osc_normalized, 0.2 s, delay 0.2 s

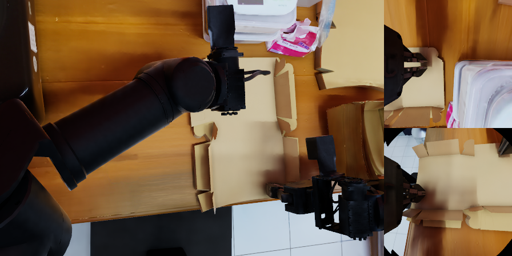R 175 -159 30, -1 24 -97, 7 -97 -24, 0. L 418 -10 38, 14 -18 -97, 4 -98 19, 12. Camera 307 199 700, 2 -24 -97, 0 -97 24

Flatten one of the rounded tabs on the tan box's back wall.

[0.000, 0.000, 0.000, 0.000, 0.000, 0.000, 1.00, -0.260, -0.018, 0.003, -0.011, 0.078, -0.004, 0.78]
